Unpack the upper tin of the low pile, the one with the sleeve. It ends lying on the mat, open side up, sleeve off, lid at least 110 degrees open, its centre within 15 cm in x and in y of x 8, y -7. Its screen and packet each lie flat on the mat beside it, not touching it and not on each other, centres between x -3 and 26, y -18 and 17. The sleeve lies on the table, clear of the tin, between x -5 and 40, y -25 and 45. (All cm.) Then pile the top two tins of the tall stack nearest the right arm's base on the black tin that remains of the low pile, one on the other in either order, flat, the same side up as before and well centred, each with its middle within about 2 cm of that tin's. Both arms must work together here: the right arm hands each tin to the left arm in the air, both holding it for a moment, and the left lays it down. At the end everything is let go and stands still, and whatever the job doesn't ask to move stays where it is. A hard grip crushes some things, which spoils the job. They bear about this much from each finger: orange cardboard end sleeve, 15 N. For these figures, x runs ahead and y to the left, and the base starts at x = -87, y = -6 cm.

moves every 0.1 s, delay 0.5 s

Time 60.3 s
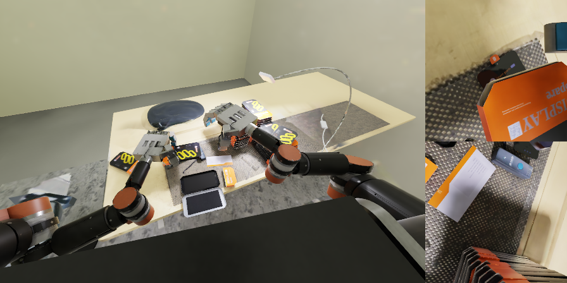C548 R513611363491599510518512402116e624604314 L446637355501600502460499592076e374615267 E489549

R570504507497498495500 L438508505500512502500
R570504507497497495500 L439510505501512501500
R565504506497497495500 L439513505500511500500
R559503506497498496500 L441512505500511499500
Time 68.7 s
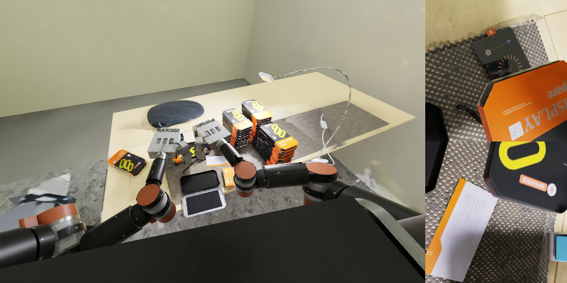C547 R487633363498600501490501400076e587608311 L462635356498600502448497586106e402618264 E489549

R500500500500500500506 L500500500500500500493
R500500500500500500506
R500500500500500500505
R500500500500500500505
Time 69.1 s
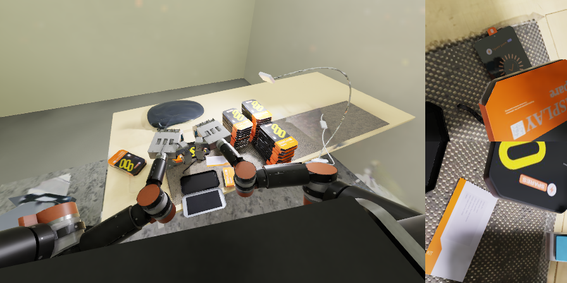C547 R487633363498600501490501400076e587608311 L462635356498600502448497586085e401618265 E489549

R500499500500500500505
R500499500500500500505
R500500500500500500505
R500499500500500500528
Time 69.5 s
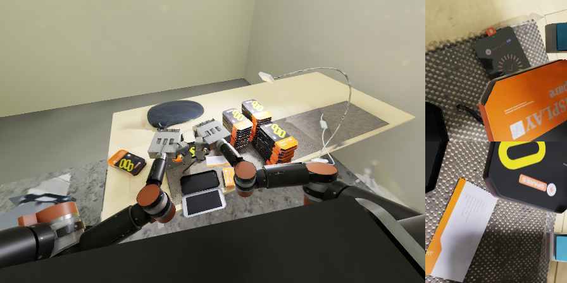C547 R487633363498600501490501400076e587608311 L462635356498600502448497586077e401618265 E489549

R500499500500500500528
R500499500500500500532
R500499500500500500525
R503493501500500500511 L498500498
R506488501 L495500496e491499503
R514481497 L493500496e488499504
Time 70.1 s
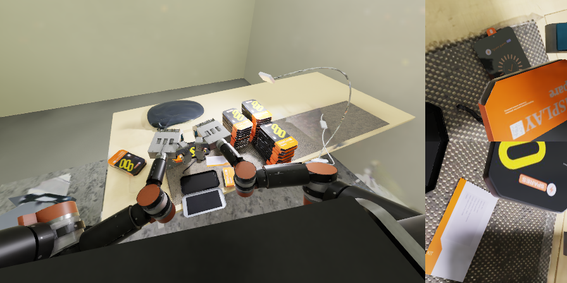C547 R487633363498600501490501400092e587608311 L462635356498600502448497586077e401618265 E489549

R521476493 L491499496
R527480487 L475500498501505500500
R531485482e522513495 L460501501502509499500
R523491485e515513493 L447502504503511499500
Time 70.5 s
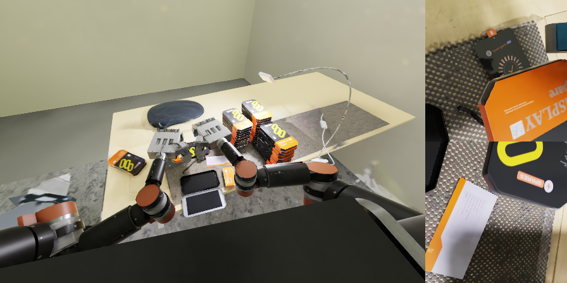C547 R488631363498600501490501400115e589608312 L461635355498600502448498586077e399618265 E489549

R514495491 L441502505503512500500
R506497496 L438502506503512500500
L439502506503513500500
L438505505502512501500
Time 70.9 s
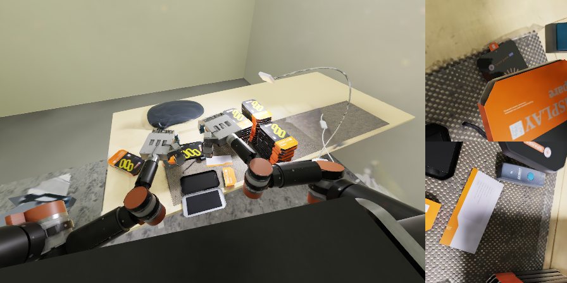C547 R499622357499600502491501400116e595609313 L452635355499600504455497589077e384618265 E489549

L438507504501512501500
L438509504499512502500
Re500505495 L436512505497511503500
Re499505495 L439511505497511501500
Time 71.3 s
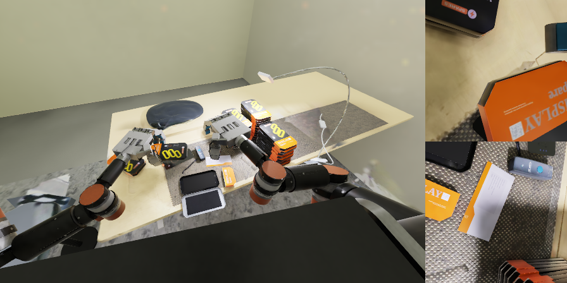C548 R503621355498600501490501400116e598611311 L428635358503600508474493596077e356616259 E489549

L442510505497511500500
L446509505497511500500
L450507505497510500500
L465504504498507500500
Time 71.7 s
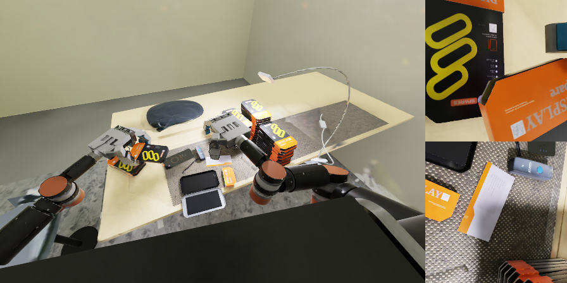C548 R502621355498600501491501400116e598611311 L402639360501600506494494600076e345616251 E489549

L478501503499504500500
L490500502
L498499501
hold
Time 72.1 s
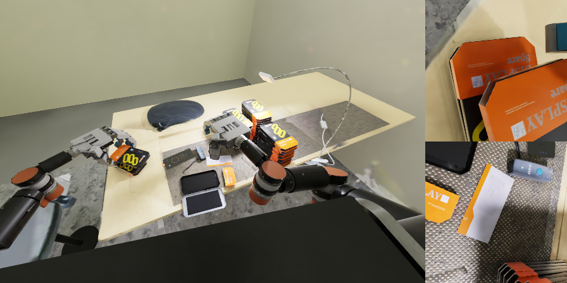C547 R503621355498600501490501400116e598612310 L379644362501600501511499599077e345613256 E489549

hold
hold
L501508499501501501500
L502516499
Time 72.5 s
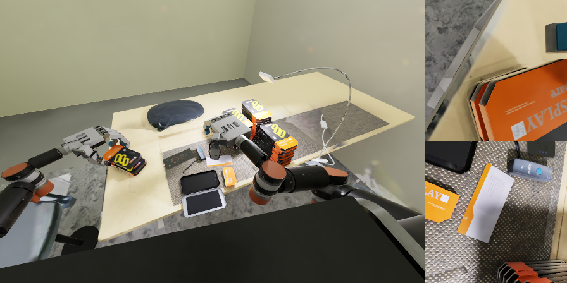C548 R503621355498600501490501400116e598612310 L374644363501600501515499599077e344608262 E489549

L502516499500501501500
L501513499
L501506500
hold
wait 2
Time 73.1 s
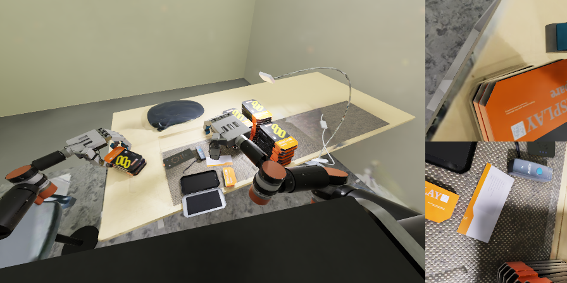C548 R503621355498600501490501400116e598612310 L374649363499600502516498599077e346609262 E489549

L500499500500500500526
L500499500500500500526
L500499500500500500530
L500499500500500500524
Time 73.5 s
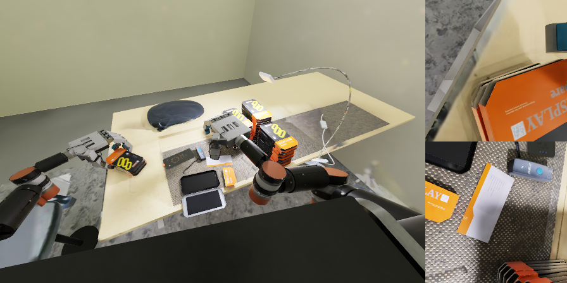C548 R503621355498600501490501400116e598612310 L374651363499600502516498599077e347609263 E489549

L500493500500500500511
L500487500
L500477495
L500469491
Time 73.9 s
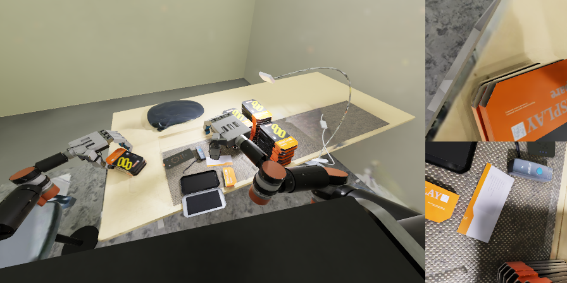C548 R503621355498600501490501400116e598612310 L374651363499600502516499599102e346609262 E489549

L500470484
L500471479
L500480482
L500488488
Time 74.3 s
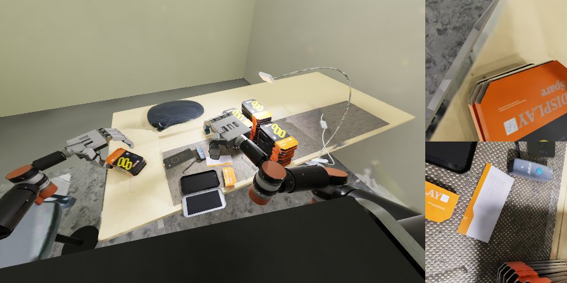C548 R503621355498600501490501400116e598612310 L375645362500600501516499599112e343608260 E489549

L500494495
hold
hold
hold
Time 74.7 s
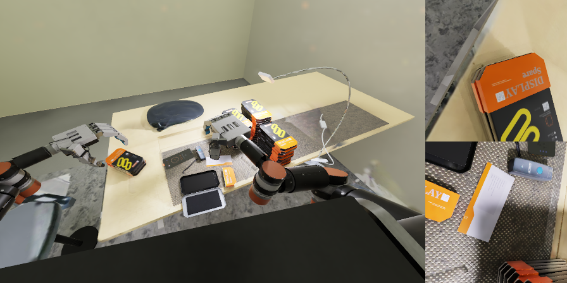C548 R502621355498600501490501400116e598612310 L374633355499600502516499599112e336606253 E489549

hold
hold
hold
hold
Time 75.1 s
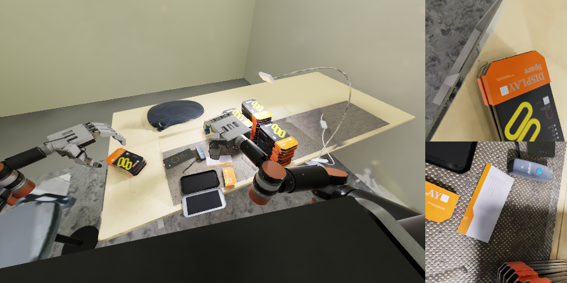C548 R503621355498600501490501400116e598612310 L374632354499600502516499599112e333606251 E489549

hold
hold
hold
hold
